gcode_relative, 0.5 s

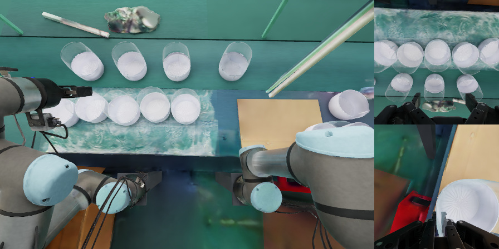R 182 -717 147, 0 0 -100, 96 26 0, 12. L 368 368 429, 48 0 -88, 0 100 0, 88. Camera 140 8 910, 23 0 -97, 0 -100 0

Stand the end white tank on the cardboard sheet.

T1 G91 G1 X0.3 Y0.6 Z-4.2 A0.0 B0.0 C0.0 S0.1
